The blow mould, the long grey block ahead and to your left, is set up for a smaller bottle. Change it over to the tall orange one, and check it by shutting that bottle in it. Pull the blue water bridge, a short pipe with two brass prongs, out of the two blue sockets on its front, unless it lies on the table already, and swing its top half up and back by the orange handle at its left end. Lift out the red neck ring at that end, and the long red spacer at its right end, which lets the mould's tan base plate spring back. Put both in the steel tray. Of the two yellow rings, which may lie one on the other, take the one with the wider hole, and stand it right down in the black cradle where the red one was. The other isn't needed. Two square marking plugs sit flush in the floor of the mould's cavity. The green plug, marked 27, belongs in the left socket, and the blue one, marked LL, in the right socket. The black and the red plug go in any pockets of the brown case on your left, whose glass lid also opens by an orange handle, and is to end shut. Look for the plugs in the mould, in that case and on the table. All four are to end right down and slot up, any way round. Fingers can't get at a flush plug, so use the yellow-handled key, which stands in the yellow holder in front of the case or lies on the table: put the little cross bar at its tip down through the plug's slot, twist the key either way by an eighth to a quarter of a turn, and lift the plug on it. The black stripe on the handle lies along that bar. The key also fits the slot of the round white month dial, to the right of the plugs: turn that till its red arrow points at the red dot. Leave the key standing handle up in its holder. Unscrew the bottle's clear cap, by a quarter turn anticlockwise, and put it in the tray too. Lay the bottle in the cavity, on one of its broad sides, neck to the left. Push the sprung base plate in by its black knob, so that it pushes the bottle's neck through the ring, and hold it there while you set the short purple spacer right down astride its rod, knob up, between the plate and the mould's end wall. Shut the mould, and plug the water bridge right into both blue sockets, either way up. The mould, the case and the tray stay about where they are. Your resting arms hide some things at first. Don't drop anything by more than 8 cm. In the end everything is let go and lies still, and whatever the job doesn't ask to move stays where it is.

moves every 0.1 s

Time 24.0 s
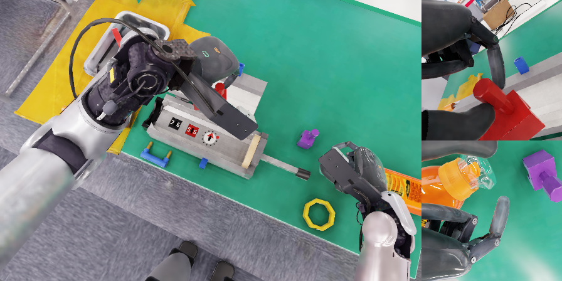C574 R576666290452579539558495582042e570635189 L502628318499600503431502427016e433620280

R497496508 L462476544504479498500
Re507500498 L459481545503479499500
Re507500498 L458485545503479499500
R502501499 L458490546503479499500
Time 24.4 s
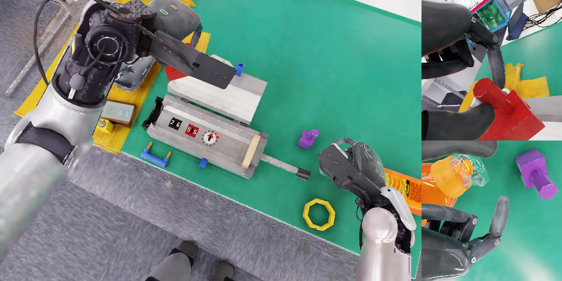C574 R575666291451578539557495582042e571635191 L485622336499600507456506410016e428617283

L458494545502479499500
L458496546503479499500
L458497546503479499500
L457498546503479499500e499493506
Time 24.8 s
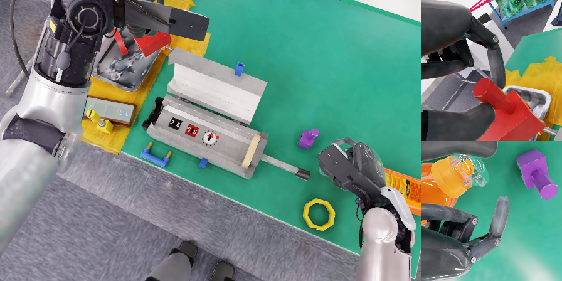C574 R575666291451578539557495582042e572635190 L468621355497599510485510402016e425615285

L457498546503479499500e503492507
L465513539502477498500
Re506499499 L469527536503475498500
Re507499498 L479545523502477498500
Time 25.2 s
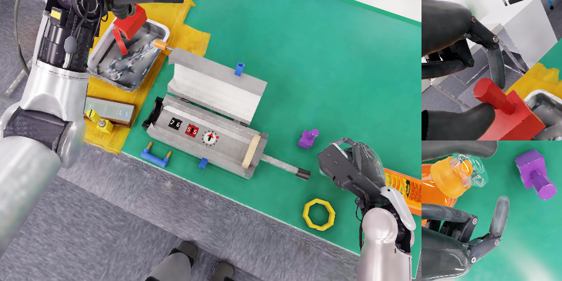C574 R575666291451578539557495582042e572635190 L453629371495599514520514403016e428614285

R502501500 L487556513501479499500
L495558506500484499500
L499552503500489499500
L499544503500494499500
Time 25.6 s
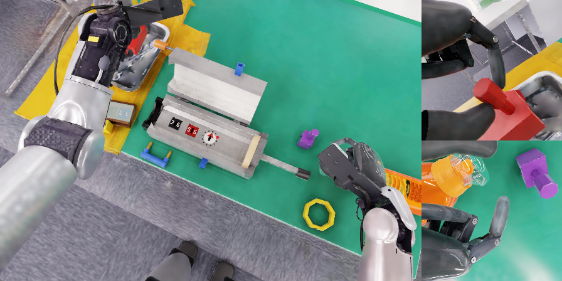C574 R575666291451578539557495582042e573634190 L450648374493599514539516409016e434618282

L500540502500497499500e514500498
L500534503e514497501
L505531502
L502522502
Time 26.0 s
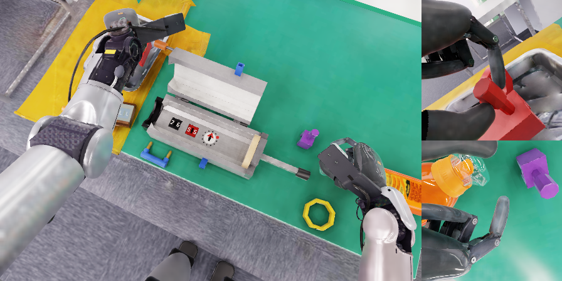C574 R575666291451578539557495582042e573634190 L450666375493599513541515410016e438617282

L500515502
L501505502
L501499502
L500497503
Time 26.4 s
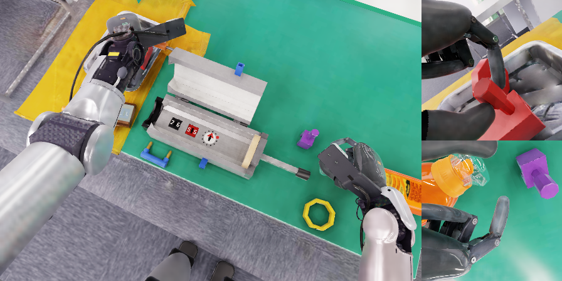C574 R575666291451578539557495582042e573634190 L450669375493599513541515410016e439616283

L500497502
L500497502
L500497502
L500498501
L500498502
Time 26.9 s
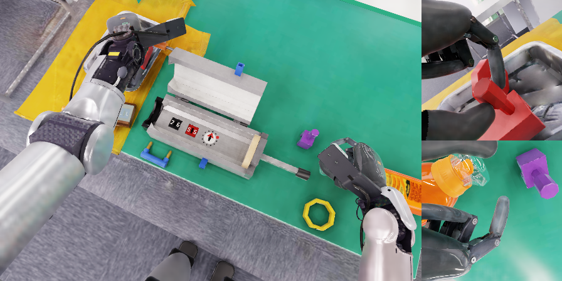C574 R575666291451578539557495582042e574634191 L450669375493599513541515410016e439616283

R498491509500498500500 L500497502500500500525
R495482518500496500500 L500497502500500500525
R493491528501494500500 L500496502501500500512
R491506532500493500500 L499497501
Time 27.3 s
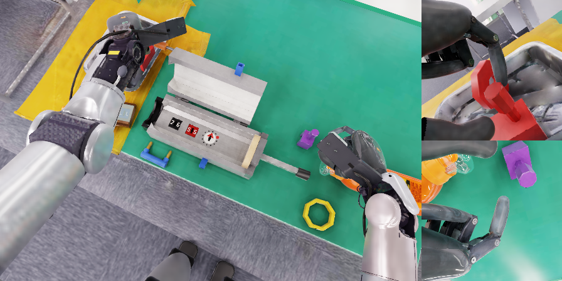C574 R574663297449578536552495585042e575631197 L450669375494599513541514410033e439615284

R490514524500495500500 L499482498
R490513517 L498467496
R488516510 L491461490501500500505
R487514508 L483464483500500500505
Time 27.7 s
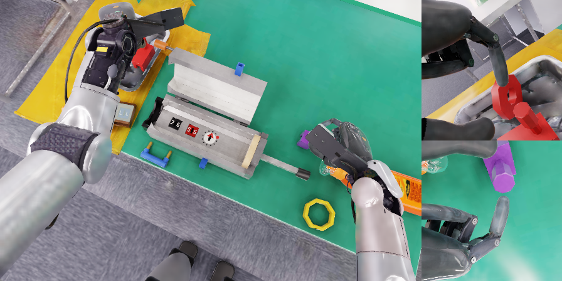C574 R570671304448578534549494587042e575624208 L448656372493599512540514409035e435621278

R491508505500499500476 L465484474500500500512
R495501503499499500476 L451503467499500499511e476527467
R498499502500500500486 L444516462498500500515e474526463
R498500501500500500494 L447516462498500499511
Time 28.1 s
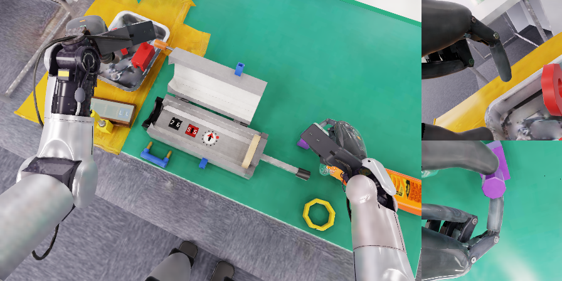C574 R569672305448579534549495587018e574622210 L433655360495599511539512409049e428630268

R498500501500500500494 L447515462497501500514
R497499501500500500494 L444513463498501501511
R497499501500500500504 L445513462498501500509
R498500500e505499500 L445514462497501500506e467505464
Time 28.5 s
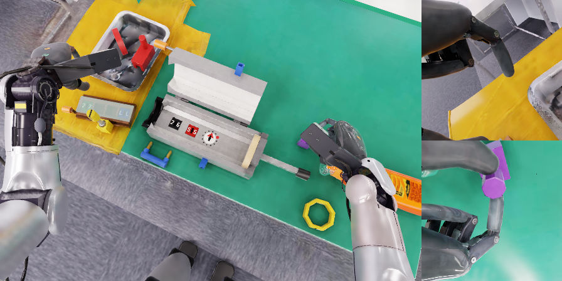C574 R568672306448578534549495587018e574622210 L410661343498600507537507407063e412635252

R498500500e505499500 L445514462e468501465
R502501499 L446513462498500501500
L460521472
L475528484499500501500
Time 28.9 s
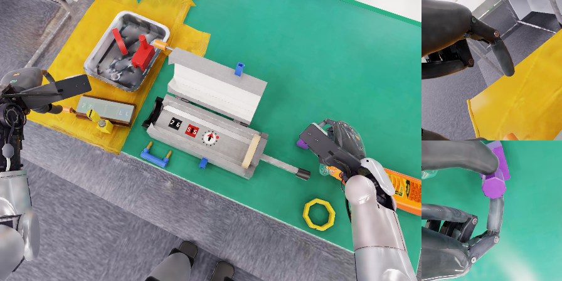C574 R568672305448579534549495587018e575622210 L393669331498600505536506407064e401635240

L489519492
L495505497
L498498501
L499498501
L499498501
L499498501
L499498501
L499498501
L499498501
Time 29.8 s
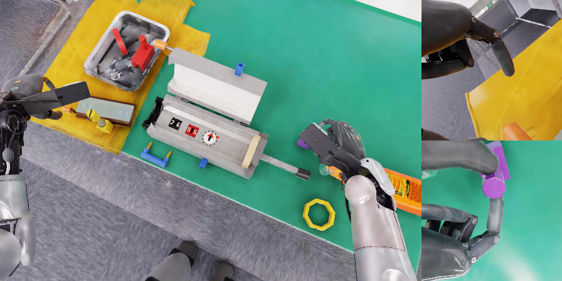C574 R568672305448579534549495587018e575623210 L391672329498600504536505407064e400635239

hold
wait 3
R498483499 L499506501
R497467497 L499513501500499500500
R495459491 L501519500
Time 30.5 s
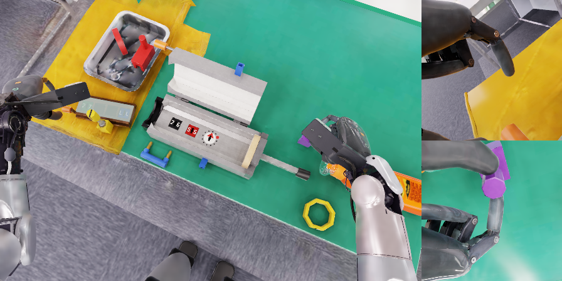C574 R567663305448579533549495587018e575626205 L390675330497600505537506407065e400635239

R492458486501499500500 L502522500
R481469472501497501500 L503519499
R474480461500496501500 L503515499
R469494453499496501500 L504506505
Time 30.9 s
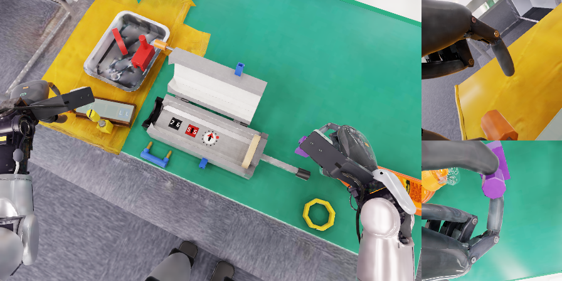C574 R559650292446578531545495589018e573633192 L390681330497600505537505407065e401635240

R467499452500496500500 L504500511
R465504450499495500500 L503494511
R465503450498495501500 L502492506
R463507458498496501500 L502488506
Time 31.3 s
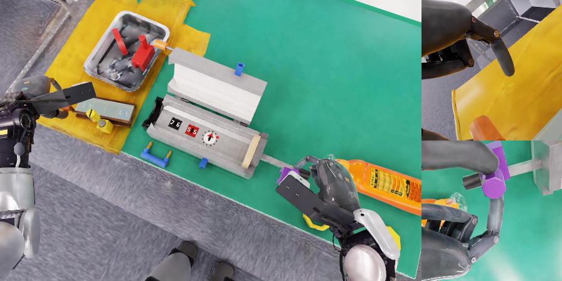C574 R545650273444579527539496592018e567639176 L391679333498600504537504407065e402634243

R459511466499496501500 L502485507
R458517483499496501500 L502482510
R459520498 L503482512
R462523507500498501500 L504482517
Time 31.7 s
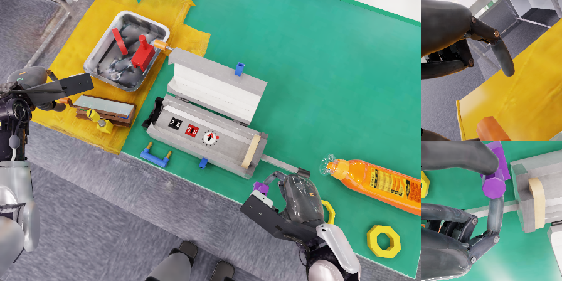C574 R531656267443579525536496593018e561640170 L392674336498600504537504407065e401634245

R464524509 L504483520
R479527507500498500500 L505486522
R491528505e504499509 L505490524
R499523503 L506494523
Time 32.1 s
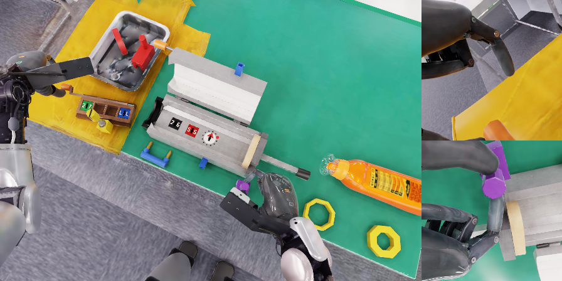C574 R521667270442578524534496594018e558640173 L393669344498600504537504407065e402632253

R500517501 L505497523
R500508500 L504500519
R500503500 L504501516
L503502509
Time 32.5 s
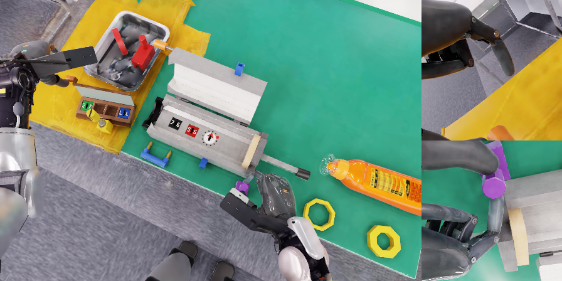C574 R521672270442578523534497594018e559640174 L394668351498600504537505407065e403629261

Re505500502 L502500503
Re505500502
hold
hold
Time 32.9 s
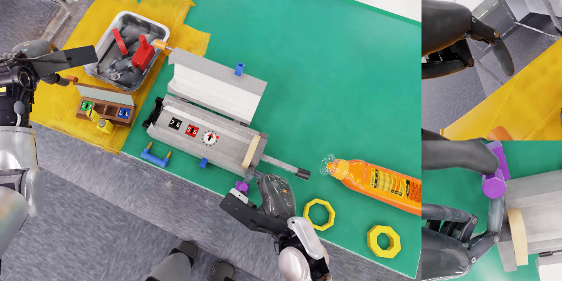C574 R521672270442578523533496594018e560640174 L395668352498600504537505407065e404629261

hold
R500500500500500500525 L500487494
R500499500500500500525 L499474487
R501499500500500500515 L507472478499504501496
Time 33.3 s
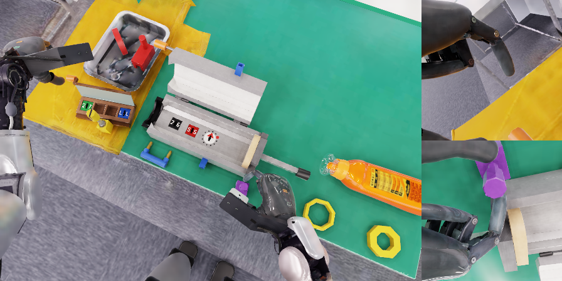C574 R521672270442578523533497594034e560640174 L395661349498600504535505407065e402629258

L517476470498509502500
R510487496 L528482464497514504487
R519475493 L534487460496517505488
R533481485498500495500e525500485 L538490458496519504487
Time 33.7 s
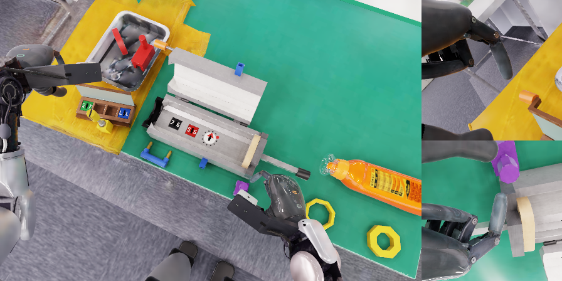C574 R525666269442578523533497594035e562640172 L405653336493600501518502402052e400632251

R541491478496500489500e529499482 L537489458496519504491e486499480
R549504473494499484494 L537489459496519504495e486497485
R551513470493499481494 L535487460496519506500
R554517470493499480493 L525500470497513504500
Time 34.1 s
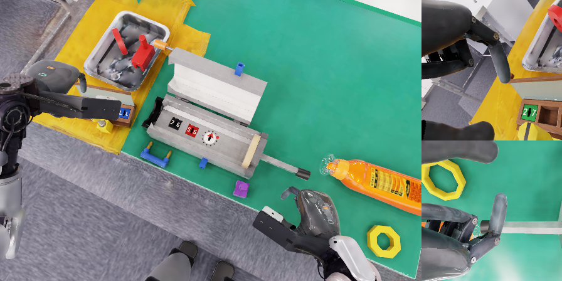C574 R546667257462592514531498595032e576638164 L422648318486599498489496401042e395631244

R553517469492499480494 L516513481498509502500
R553517469492499479500e521492478 L507513489498504501500e488495492
R552516469493499480500e518491478 L501505495e489494498
R543514473493499484500 L497501499
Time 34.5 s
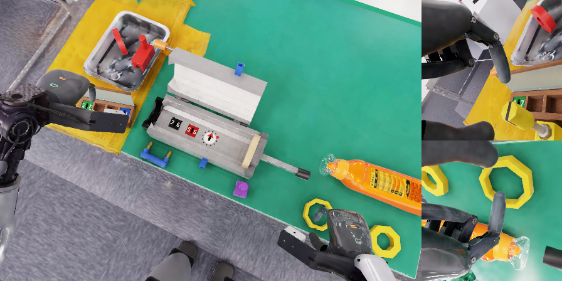C574 R567674245490599504529499596028e586635156 L425651314485599497483495402042e392630241

R538513476494499486500
R521507487497499492500
R506502495 Le496497501
Le496497501
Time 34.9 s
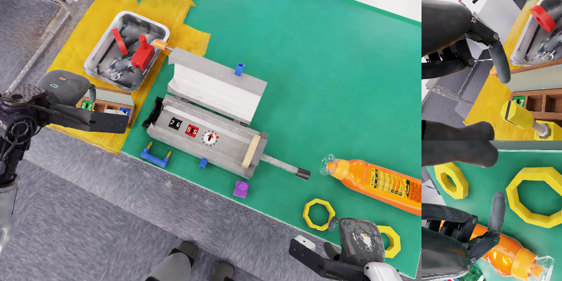C574 R575677241500600500528500596028e590632153 L425651314485599497483495402042e391629241

hold
hold
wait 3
L499512501
L498525501500498500500
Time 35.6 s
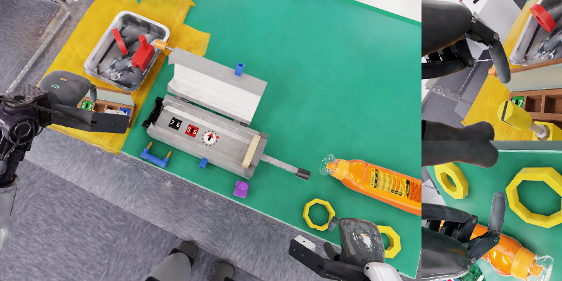C574 R574676241500600500528500596028e590632153 L425654315485599498484495401042e390629240

L496529498
L497527497
L498516498499500500479e492495497
L499505498499500501479e493495500
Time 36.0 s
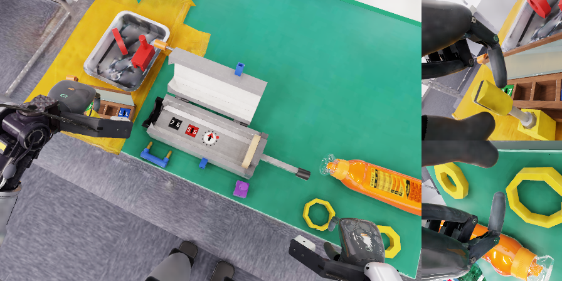C574 R574676241500600500528500596028e590632153 L424663314485599497485494401023e388628238

L498500500500500501488
L499501500500500500495
hold
hold
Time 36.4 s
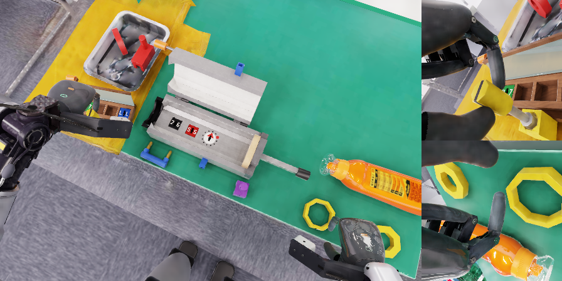C574 R574676241500600500528500596028e590632153 L424663314485599497485494401019e388627238

hold
L499500500500500500507
L499496500
L500492500
L500484500
L500478501
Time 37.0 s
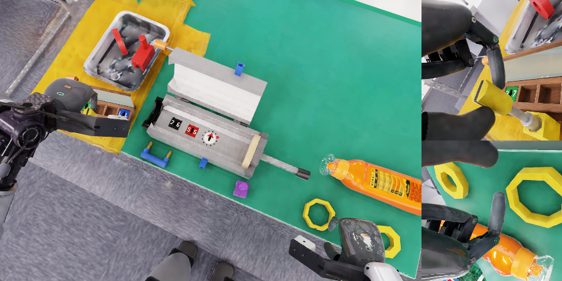C574 R574676241500600500528500596028e590632153 L424659314485599496485494401019e388627239

L501476501
L501474502
L512478503501502500500
L523482503502503499500
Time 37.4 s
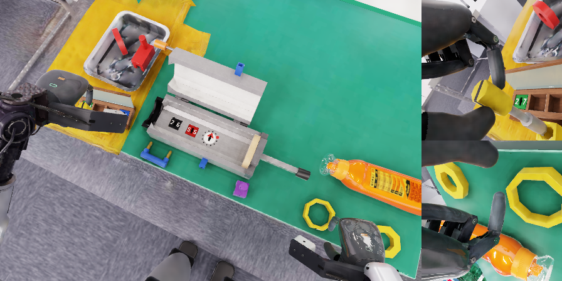C574 R574676241500600500528500596028e590632153 L424651314484599496484493401019e390628242

L541490503502505498500
L554497504501507498500
L561499504501508498500
L560498505501507498500
